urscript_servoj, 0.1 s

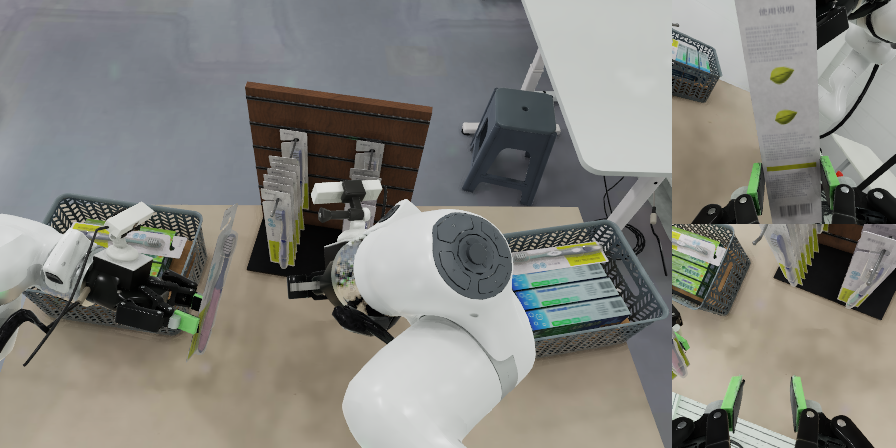R joints 33 -9 6 -113 5 135 30, 488 2 336, 41 35 -84, 23 -93 -28, 40. L joints 9 7 -7 -115 -71 76 88, 472 167 282, -34 -93 -10, -76 21 62, 50. Camera 146 5 956, 59 -4 -81, -2 -100 3
servoj([0.5823, -0.1582, 0.0962, -1.9702, 0.0795, 2.3561, 0.5198]) # right
rq_move(131) # right
servoj([0.1649, 0.1222, -0.1162, -2.0074, -1.2408, 1.3188, 1.5398]) # left
rq_move(99) # left

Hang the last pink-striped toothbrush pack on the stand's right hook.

servoj([0.6308, -0.2815, -0.0499, -2.0310, 0.4740, 2.2362, 0.1223]) # right
rq_move(130) # right
servoj([0.1211, 0.1178, -0.1677, -2.1601, -1.4943, 1.2669, 1.4985]) # left
rq_move(225) # left
